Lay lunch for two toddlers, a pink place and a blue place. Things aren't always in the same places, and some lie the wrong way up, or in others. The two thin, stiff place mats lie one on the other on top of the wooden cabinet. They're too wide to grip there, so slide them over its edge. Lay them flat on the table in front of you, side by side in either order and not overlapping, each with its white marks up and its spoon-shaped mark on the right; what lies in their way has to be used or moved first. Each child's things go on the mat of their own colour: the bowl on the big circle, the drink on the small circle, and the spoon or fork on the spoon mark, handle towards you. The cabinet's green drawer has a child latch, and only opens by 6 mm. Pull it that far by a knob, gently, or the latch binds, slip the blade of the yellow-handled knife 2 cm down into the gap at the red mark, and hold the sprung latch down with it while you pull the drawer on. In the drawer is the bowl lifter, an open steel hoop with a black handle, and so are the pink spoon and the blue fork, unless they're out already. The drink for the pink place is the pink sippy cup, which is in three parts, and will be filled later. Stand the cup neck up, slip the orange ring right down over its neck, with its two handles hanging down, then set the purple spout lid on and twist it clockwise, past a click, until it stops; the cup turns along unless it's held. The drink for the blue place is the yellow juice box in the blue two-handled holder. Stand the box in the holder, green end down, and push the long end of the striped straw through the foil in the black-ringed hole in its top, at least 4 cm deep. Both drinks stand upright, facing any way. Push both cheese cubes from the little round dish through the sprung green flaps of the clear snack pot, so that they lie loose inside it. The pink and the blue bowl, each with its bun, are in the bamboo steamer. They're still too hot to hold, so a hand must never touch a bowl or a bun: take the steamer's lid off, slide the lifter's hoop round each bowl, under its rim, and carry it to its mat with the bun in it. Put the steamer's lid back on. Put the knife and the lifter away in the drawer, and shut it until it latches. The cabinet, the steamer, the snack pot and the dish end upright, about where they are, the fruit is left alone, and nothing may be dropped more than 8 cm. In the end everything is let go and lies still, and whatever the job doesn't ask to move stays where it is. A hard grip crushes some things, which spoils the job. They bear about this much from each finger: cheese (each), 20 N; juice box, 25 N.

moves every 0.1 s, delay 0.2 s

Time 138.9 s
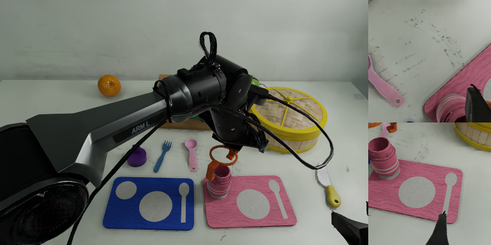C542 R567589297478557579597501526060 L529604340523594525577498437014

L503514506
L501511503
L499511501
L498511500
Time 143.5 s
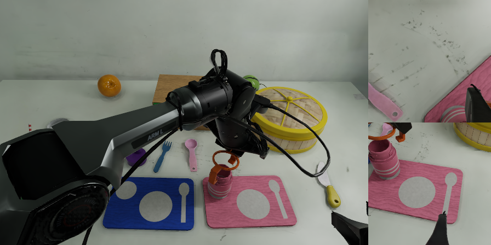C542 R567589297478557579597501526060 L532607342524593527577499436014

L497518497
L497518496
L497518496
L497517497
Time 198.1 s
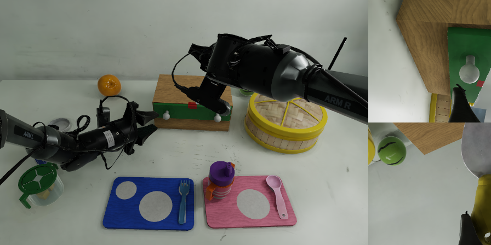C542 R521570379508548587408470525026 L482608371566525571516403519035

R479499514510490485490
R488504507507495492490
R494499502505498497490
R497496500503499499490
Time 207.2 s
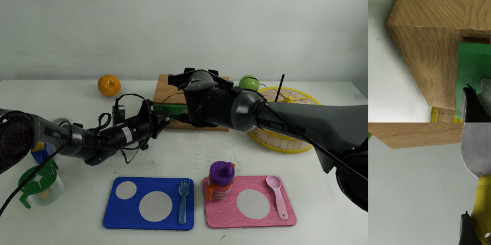C542 R511581385502533595400492505026 L489611378565524572515403518020

R501505499 L500500491500500500504
R501505499 L500500494
R501505499 L500500496499500500490
R501505499 L500500498
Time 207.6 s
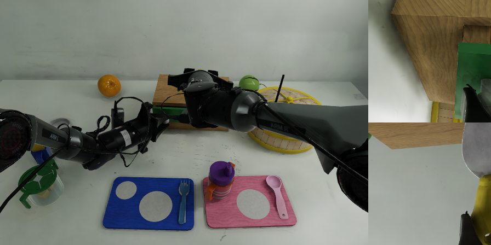C542 R511581385502533594400492505026 L489611376565523572515403518020

R501505499 L500500498499500500504
R501505499 L500500498
R501504499 L500500498499500500490
R502505499
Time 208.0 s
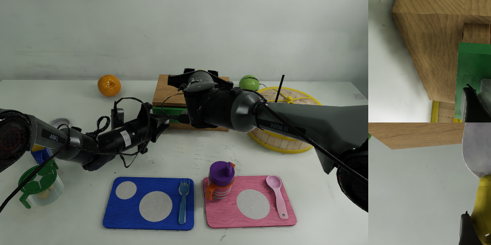C542 R511581385502533595400492505026 L489611375565523572515403518020

R502504499 L500500499499500500504
R501505499
R501505499 L500500500499500500490
R501505499
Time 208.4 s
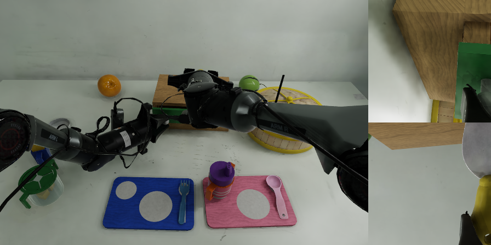C542 R511581385502533595400492505026 L489611375565523572515403518020

R501494498 L500500499500500500504
R501484497 L500501499
R504474496 L499501498500500501490
R506465495
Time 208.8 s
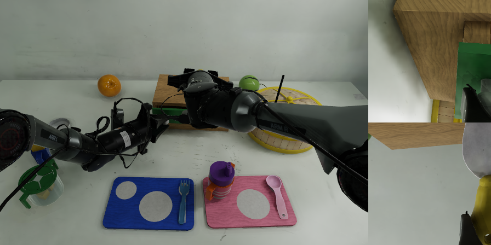C542 R511581385502533594400492505026 L489611375565524572515403518020

R515460491 L499501497500500500504
R525455488503502501490 L499501495
R528457487504502502490 L498502482500500500490
R528459489505501502490 L498502471
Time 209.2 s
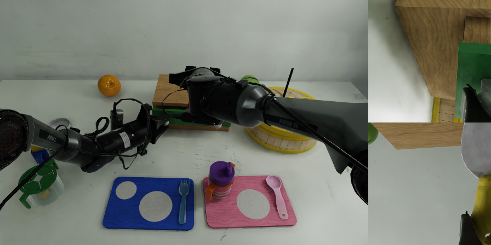C542 R513578381503538593400495505026 L489611373565524572516403519020

R520464495505501502490 L497502463500500500504
R511468499505501503490 L497502460
R506470501505501502490 L497503459501499500490
R504472501505501503490 L497502459
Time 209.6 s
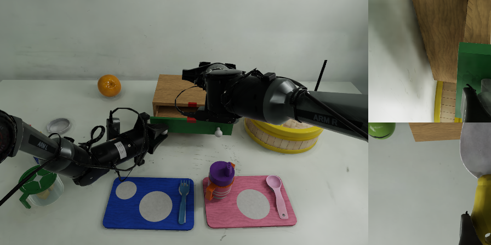C542 R519574379504538592400495506026 L489611364566525571516403519020

R504471501506501503490 L497502464501499500504
R504471501506501503490 L497502469
R504474501505501503490 L498502482501500500490
R503481502504501502490 L499501492
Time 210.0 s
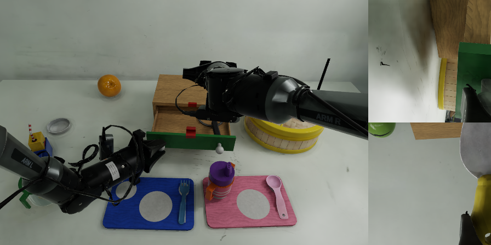C542 R520572378503537593400494506026 L488611349566525571516403519020

R502489502 L500501499501499500504
R502495501
R502499500 L500501500501500500490
R501499500
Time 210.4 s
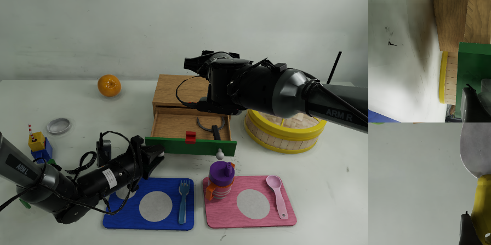C542 R520567379503534594400492506026 L488611347565525571516403519020

L500501500501500500504
hold
L500501500501500500490
hold
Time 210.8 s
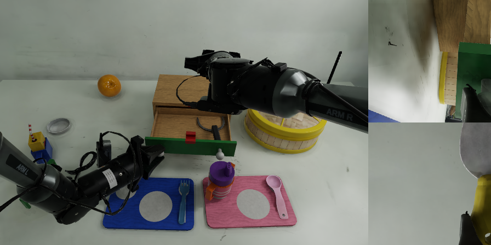C542 R520567379504534594400493506026 L488611347565525572516403519020

L500501500500500500504
hold
L500501500500500500490
R498501496497504512490
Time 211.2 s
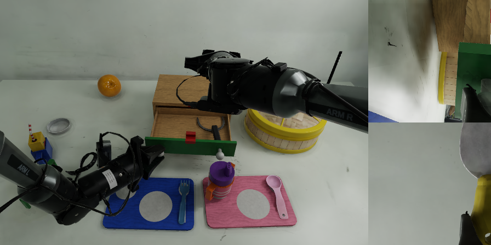C542 R520567379504534594400493506026 L488611347565524572515403518020

R497502492494508524490 L500501500500500500504
R495502488491511533490 L500501500500500501518
R494503486490513536490 L500501500500500500518
R493503485489513536490 L491498491499500500510
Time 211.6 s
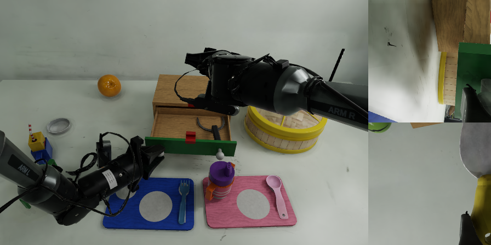C542 R521567378504539592405474515026 L488611347566523572516403518026

R492504485489513536490 L482496481
R491504485489514536490 L483491481501499503500
R491503485488514536490 L486487486504499506500
R491503485488514536490 L492481494508498511500
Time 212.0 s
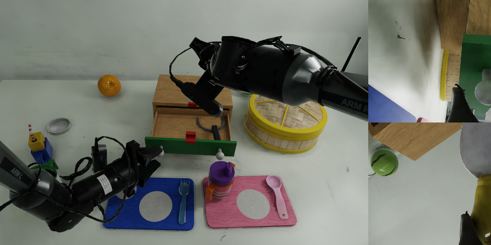C542 R520568374501550586425443534026 L484611342565525572516403519037

R491503484487515536490 L494480498510496516500
R490502485487515536490 L495473500514493524500
R492502486486516536490 L497466499516492529500
R493502487485516535490 L497453499514491533500
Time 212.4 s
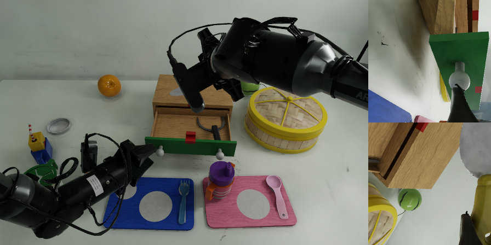C542 R517568369496560580454428552026 L483604340561525575528405509037

R493502487485516535490 L497443499511490534500
R493502487484517534490 L499430499504496527500
R492501486484517534490 L499430498498501519500
R494500491489512523490 L503448495495505510500
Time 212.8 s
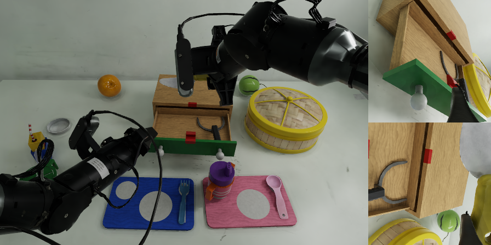C542 R516569364485570570499429571026 L482585340541532586564424497037

R493500491488512523490 L506444493496512504500
R495501494492508515490 L505461494497510500500
R496500497495505510490 L503474496499506499500
R497498499498501505490 L501489498
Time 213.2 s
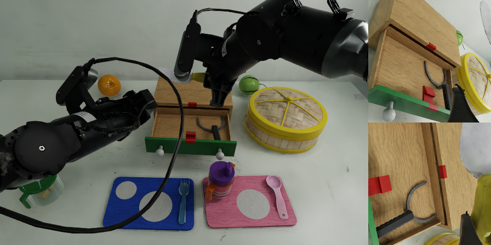C542 R514570360477575562525443578026 L484567339545539580571430494037

R498498500 L500494500
R498498500 L499493500
R498498500 L499493500
R498498501 L500493500
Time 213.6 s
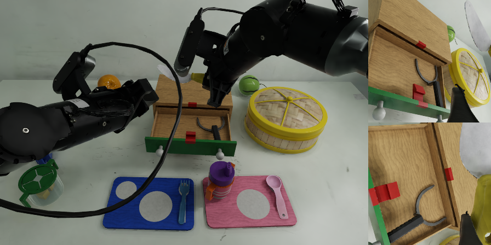C542 R514570360476575561528445578026 L484567339547539579571430493037

R499499501 L500494501
L500497501
hold
hold
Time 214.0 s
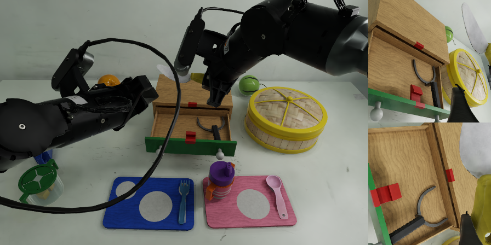C542 R514569360475575561529445579026 L484565339547538579570429492037

hold
hold
hold
hold
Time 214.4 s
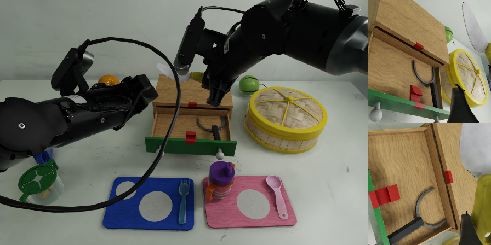C542 R514569360475575562528445578026 L484565339547538579570429493037

R499501497497503505490 L500493499505500501500
R498501495494506510490 L500487499511501502500
R498502493491509514490 L501482499515502502500
R497503492489510516490 L502483498516504501500
R497504492489510515490 L504484497516507500500
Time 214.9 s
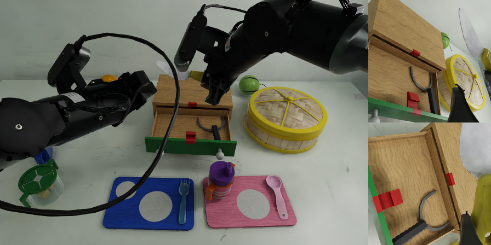C542 R513568359472575560537451579026 L483561339546532583571430488037

R498504492489510514490 L505483496515509499500
R498504491489509514490 L504483495514512500500
R498505491488509514490 L504483495512513500500
R498505491488509514490 L506480493509519502500
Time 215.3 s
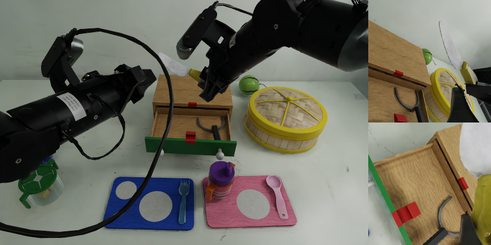C542 R512568358465575556552466578026 L483554340552517584569433471037

R498505491487509514490 L508477492507524505500
R499505492491506509490 L509478492503523508500
R500505494494503504490 L509486491499520510500
R498505491489507509490 L508496493508516515500
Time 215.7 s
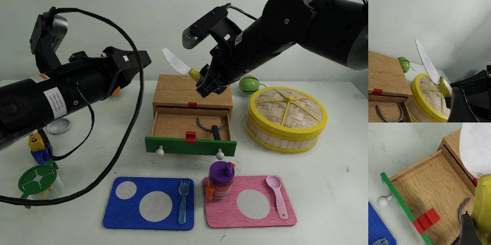C542 R511568356459575551564484575026 L483544339567510574562439451037

R497505488482512518490 L507500495518515518500
R496505485476515524490 L507503496525514523500
R495505483474516525490 L507505496527513525500
R494505482473516525490 L506510496525509530500
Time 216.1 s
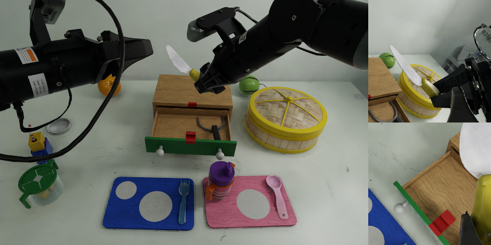C542 R511568354452575546573504569026 L485541337577512563561458433037

R493505482472516525490 L505513497522507533500
R493505483471516524490 L504519499520502534500
R495505487480510516490 L503515499514500523500
R497504491488504508490 L501510500508500513500
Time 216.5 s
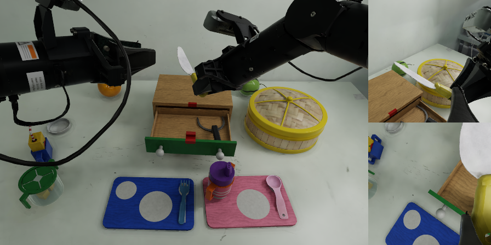C542 R509568349439570536577543546026 L487543336577522560562498421037

R499504493494500502490 L501506500503500505500
R499504494497499500490 L502505499
R499504495 L501505499
R499504495 L501505499
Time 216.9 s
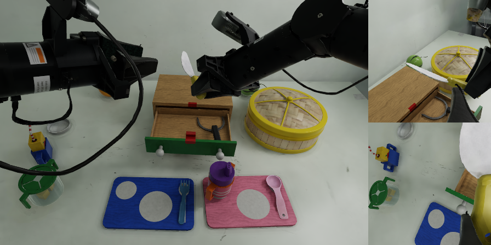C542 R508568348436569534576552539026 L487544336575525562562509422037

R499503496 L501505499
R499502497 L501504499
R499501498 L501504499
L500503499
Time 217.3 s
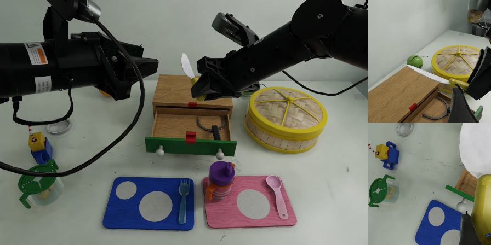C542 R508569347436570532576552538026 L487545336574525562561510422037

hold
hold
hold
hold
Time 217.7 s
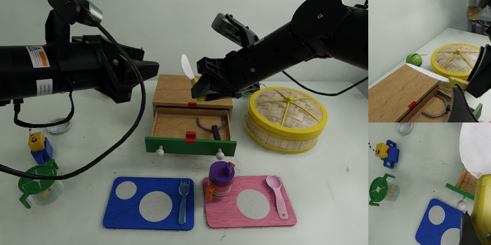C542 R508569347436570532576552538026 L487546336574526562561510422037

R498501496491505508490 L502511500507506507500
R497501492482510515490 L504522500514512513500
R496500489476514520490 L506531500520517516500
R497498489474515521490 L507535500522519516500
R496497489474515521490 L506535500524519513500
R496497490473515521490 L506534500526518511500
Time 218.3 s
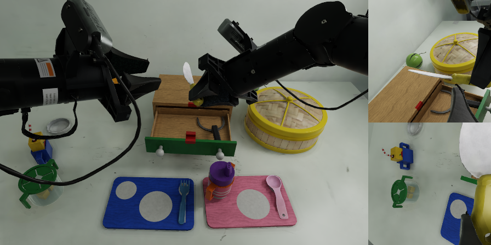C542 R507569344427564525568572514026 L488554336579528555544536418037

R496498490472514521490 L506532501526516509500
R497498490472514521490 L506531501526515507500
R497498490472514521490 L504524501521512504500
R497497489472513521490 L503519501517509502500
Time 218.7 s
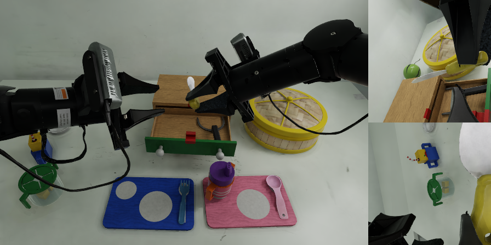C542 R505569340418553521549584478026 L491566335585525545520564426037

R497497490472512520490 L501509501510505500500
R497497491473511519490 L500503501504502498500
R498497492477509516490 L499499502500500497500
R498497494482507513490 L499499502499500497500
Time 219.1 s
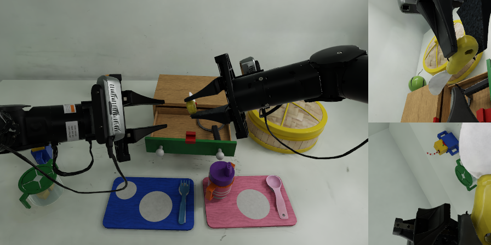C542 R503569337411541519525580446026 L492571335588522542511576436037

R500497497490504508490 L499500502499500497500
R501497499495502504490 L499500502499500497500
R501498499
R501498499
